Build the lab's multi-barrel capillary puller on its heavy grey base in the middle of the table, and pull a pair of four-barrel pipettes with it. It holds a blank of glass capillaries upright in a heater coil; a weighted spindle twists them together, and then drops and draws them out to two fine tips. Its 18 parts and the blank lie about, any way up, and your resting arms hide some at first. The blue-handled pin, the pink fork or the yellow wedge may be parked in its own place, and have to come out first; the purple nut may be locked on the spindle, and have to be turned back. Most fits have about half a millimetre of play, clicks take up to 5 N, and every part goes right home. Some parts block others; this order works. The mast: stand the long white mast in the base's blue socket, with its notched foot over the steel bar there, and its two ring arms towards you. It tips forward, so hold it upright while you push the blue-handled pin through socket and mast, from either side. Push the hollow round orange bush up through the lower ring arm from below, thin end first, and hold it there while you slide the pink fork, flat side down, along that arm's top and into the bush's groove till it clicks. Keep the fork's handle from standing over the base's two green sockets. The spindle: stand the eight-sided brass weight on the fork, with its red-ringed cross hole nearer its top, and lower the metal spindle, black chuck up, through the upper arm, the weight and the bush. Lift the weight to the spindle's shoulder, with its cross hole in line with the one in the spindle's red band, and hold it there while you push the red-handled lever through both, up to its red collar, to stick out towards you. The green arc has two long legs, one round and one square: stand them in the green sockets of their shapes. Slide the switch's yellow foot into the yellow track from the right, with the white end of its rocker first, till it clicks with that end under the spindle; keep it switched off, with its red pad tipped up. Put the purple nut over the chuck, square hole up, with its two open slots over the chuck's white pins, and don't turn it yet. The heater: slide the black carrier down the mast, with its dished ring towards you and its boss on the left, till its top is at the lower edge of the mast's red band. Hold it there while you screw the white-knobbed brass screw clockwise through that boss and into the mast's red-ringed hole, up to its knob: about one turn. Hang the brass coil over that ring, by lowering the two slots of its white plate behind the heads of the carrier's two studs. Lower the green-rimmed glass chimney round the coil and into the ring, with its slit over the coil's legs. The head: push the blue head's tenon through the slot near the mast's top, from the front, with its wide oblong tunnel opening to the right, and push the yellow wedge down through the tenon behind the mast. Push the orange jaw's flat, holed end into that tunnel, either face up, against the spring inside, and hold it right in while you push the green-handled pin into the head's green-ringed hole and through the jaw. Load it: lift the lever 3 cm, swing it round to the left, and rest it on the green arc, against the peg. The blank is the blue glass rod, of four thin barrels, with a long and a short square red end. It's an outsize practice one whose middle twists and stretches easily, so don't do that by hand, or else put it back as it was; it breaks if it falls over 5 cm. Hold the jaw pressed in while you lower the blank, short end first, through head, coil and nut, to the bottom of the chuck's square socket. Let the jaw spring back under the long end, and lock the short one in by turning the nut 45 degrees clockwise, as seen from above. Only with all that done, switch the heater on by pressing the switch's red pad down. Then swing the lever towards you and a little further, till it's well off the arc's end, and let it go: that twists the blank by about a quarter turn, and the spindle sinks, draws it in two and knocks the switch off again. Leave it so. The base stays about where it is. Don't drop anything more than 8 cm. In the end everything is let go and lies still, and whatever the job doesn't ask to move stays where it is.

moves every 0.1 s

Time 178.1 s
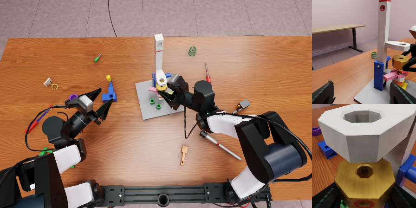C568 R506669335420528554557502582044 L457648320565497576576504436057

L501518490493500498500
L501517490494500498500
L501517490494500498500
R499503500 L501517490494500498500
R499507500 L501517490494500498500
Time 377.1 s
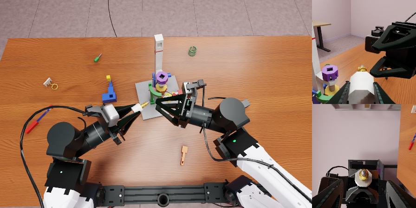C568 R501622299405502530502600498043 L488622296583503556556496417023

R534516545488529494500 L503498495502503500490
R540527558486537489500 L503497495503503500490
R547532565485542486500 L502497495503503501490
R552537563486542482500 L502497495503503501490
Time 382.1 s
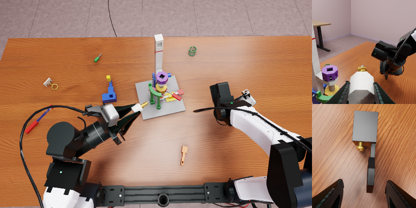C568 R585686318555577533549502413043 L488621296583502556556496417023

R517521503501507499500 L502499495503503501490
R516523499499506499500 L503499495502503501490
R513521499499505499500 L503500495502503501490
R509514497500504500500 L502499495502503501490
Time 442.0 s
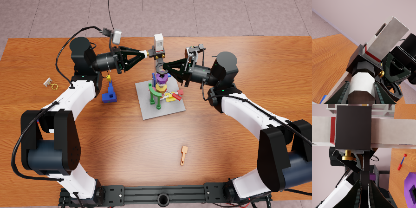C568 R506631337404502528502600501008 L491630348597500524521450416024

L508498498570502517500
L508498498564502515500
L508498499560502514500
L508499499554502512500
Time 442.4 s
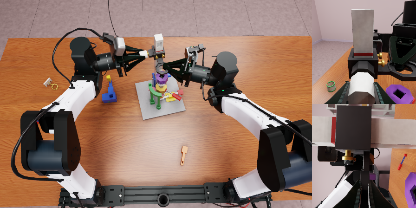C568 R506631337404502527502600502008 L491629348597500524524509403024

L508499499550502512500
L508499499546502511500
L508499499544502510500
L508499499542502510500
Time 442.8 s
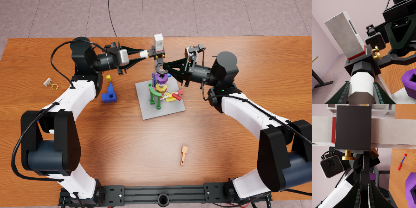C568 R506631337404502527502600502008 L491628348597500524521552417024

L507500499541502510500
L507499499540502509500
L507499499539502509500
L507500499537502509500
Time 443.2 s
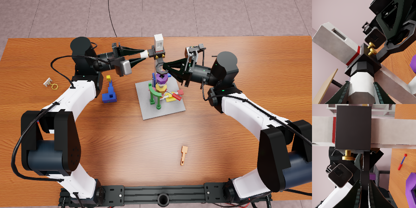C568 R506630337404502527502600502008 L492628348597500524515580442024

L507500499537502509500
L507500499537502509500
L506500500536502508500
L506500500536502508500
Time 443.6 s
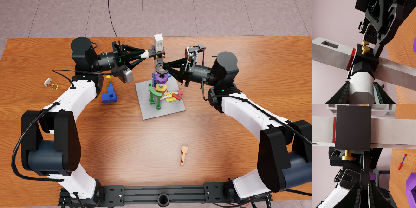C568 R506630337404502527502600502008 L492627347597500524507596473023

L506500500536502508500
L503500501535501508500
L501501501535501508500
L501501501534501508500
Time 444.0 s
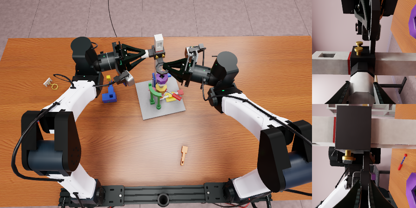C568 R506630337404502527502600502008 L492627347597499524500600504023

L501501501534501508500
L501501501534501508500
L501501501535501508500
L501501501526501506500
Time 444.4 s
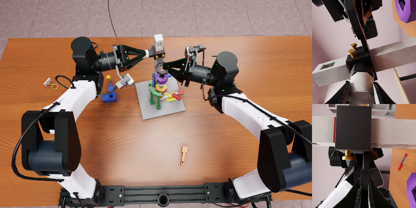C568 R506630337404502527502600502008 L492627347597499524492594534023

L501501501516501504500
L501501501509501502500
L501501501506501502500
L501501501504501501500
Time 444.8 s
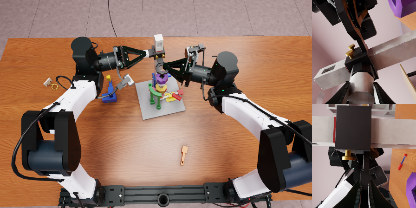C568 R506630337404502527502600502008 L493627346597499524490590543023

L501500501503501501500
L500501501
hold
hold
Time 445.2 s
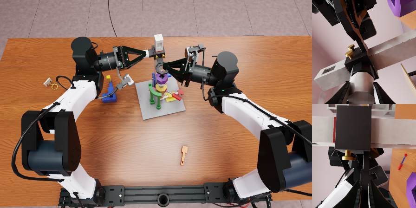C568 R506630337404502527502600502008 L493627346597499524490589544023

hold
hold
hold
hold
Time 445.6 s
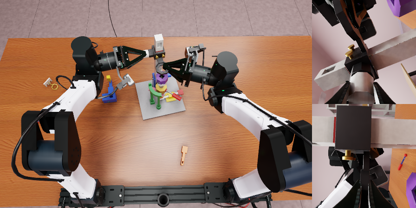C568 R506630337404502527502600502008 L493627346597500524489589544023

hold
hold
R499500499 L502495501501501500500
R498500497500499500494 L502489500502500499500
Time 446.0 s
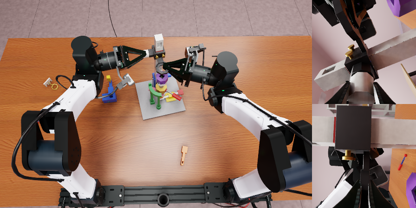C568 R506630337404502528502600502008 L493627347597500524489589544023

R498499498500499500532 L502489500502500499532
R499500498500499500532 L501490500502500499532
R499500498500499500521 L501492500501500499517
R499500498 L501493500
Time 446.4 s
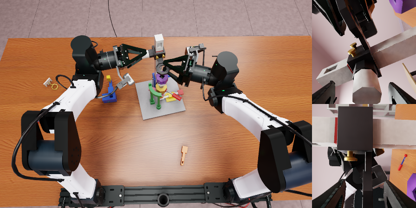C568 R506630337404502528502600502039 L493626347597499524489588546054

R499500498 L501493500
R498501498 L501493500
R510501494 L490494496499500499500
R521502489 L479494491498500499500
R529500491 L472497494494498499500
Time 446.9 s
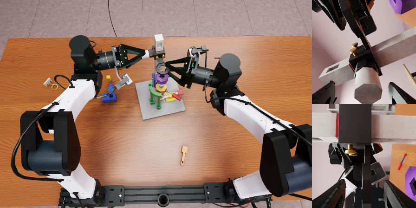C568 R509630335404502529502600502039 L490626346597499523490588546054

R534497496 L467500497491495498500
R534490503 L470502506487490497520
R534485507501496500500 L474503513484486496520
R531483509501496500500 L471505522480480494509
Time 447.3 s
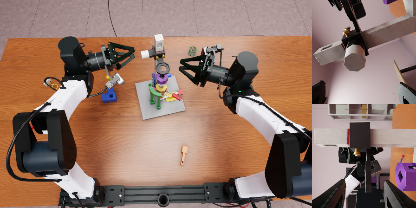C568 R521628338405502531502600500039 L482628349595500531488593535074

R529479509503496500500 L466507530477475492500
R518487504502495500500 L454510537473469489500
R509492501502495500500 L446513541469464486500
R502495500502495500500 L435517543467459482500
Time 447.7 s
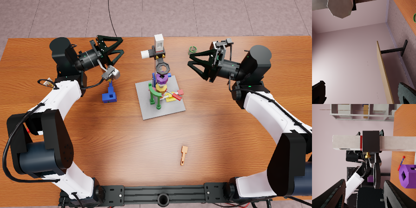C568 R527625339405501530502600501039 L470630360583503555490599509074

R501496501501496500500 L428519544467456479500
R502497503501497500500 L421522540468455475500
R502496503 L416525536470453472500
R502496503 L419532530472454469500
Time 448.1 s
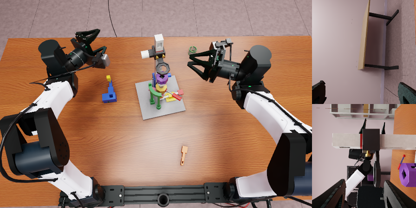C568 R527625338404501530502600501039 L448636371555510583513597480074

R502496504 L424537525474454466500
R502496503 L429543518476454463500
R502496503 L432546513479454462500
R502497503 L431548505483453461500
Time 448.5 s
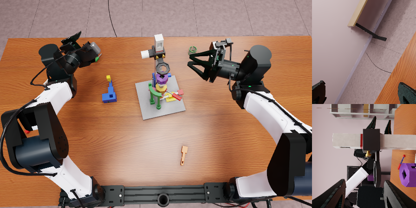C568 R527625338404501530502600501039 L430647378522519596551581472074

R502497503 L430549499486451461500
R502497503 L429549491490450461500
R502497503 L429548485494449462500
R502497503 L430546477499447463500
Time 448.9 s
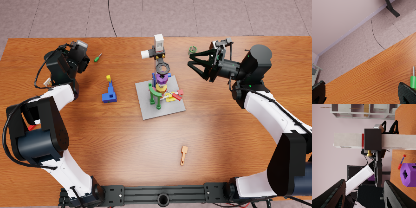C568 R527624338404501529502600502039 L412661378487530595583555494074

R502499504 L431545472502446465500
R501501503 L434542464506445467500
R501503502 L435540459510444469500
L439537453514445474500
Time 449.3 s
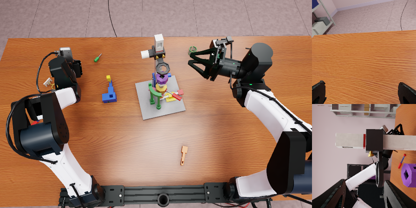C568 R527624339404501528502600502039 L396674370453537580588529538074

R501501502 L443534449517445477500
R500501502 L450530450517451482500
R500501502 L456525453517455486500
R501502502 L462523465513467491500
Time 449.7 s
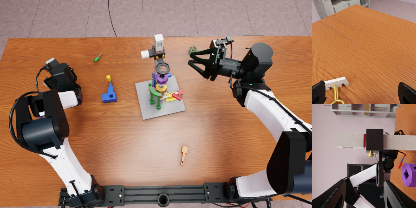C568 R527623339404501528502600502039 L384683359429539559566508574074

R501502502 L467522477510476495500
R500502502 L476514485507484498500
R500502502 L483503491506489500500
R500502502 L488492495506492501500
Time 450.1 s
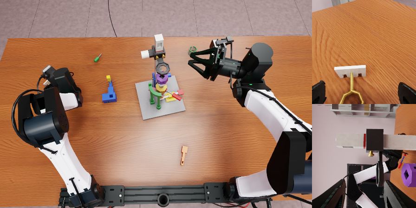C568 R527623339404501528502600502039 L379690355424540551557504582074

R500502502 L490491496506494501500
R500502502 L491493496505494501500
L491493496505495501500
L491494496504495500500
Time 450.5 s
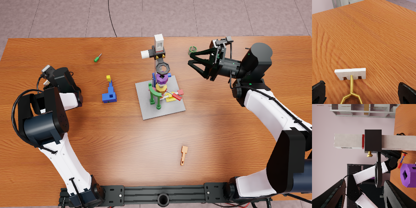C568 R527624339404501528502600502039 L379689355423539551556503582074

L491494495504495500500
L491494495504495500500
L491495495504495500500
L491495495504495500500
L491495495504495501500
L491495495503495501500
L491495495503495500500
L491495495503495500500
L491495495503495501500
L491494496504495501500
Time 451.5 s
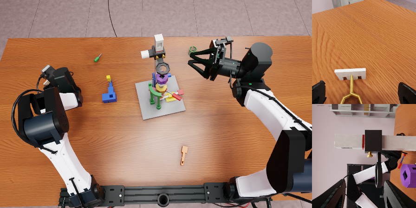C568 R527624339404501528502600502039 L379689355423539551556503583074

L491495495504495501500
L491494495504495501500
L491495495503495501500
L491495495503495500500
L491495495503495500500
L491495495503495501500
L491494495504495501500
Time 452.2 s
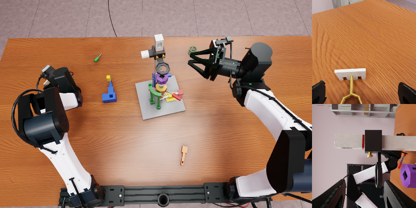C568 R527624339404501528502600502039 L379689355423539551556503583074

L491494495504495501500
L487492493505492501500
L483490490507490501500
L487493493505493501500
L493496497503496500500
L496496498502497500500
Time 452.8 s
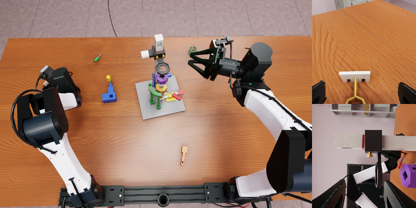C568 R527624339404501528502600502039 L378689354422538550554502584074

L496496498502498500500
L496495499503497501500
L496495499503497501500
L496495499503497500500
L496495499503497500500
L496495499503497501500
L496495499503497501500
L496495499503497501500
L496495499503497501500
L496495499503497501500
L496495499503497500500
L496495499503497501500
L496495499503497501500
L496495499503497501500
L496495499503497500500
L496495499503497501500
L496495499503497501500
L496495499503497501500
L496495499503497501500
L496495499503497500500
L496495499503497501500
L496495499503497501500
L496495499503497501500
L496495499503497501500
L489502501502496501500
L482509503502495502500
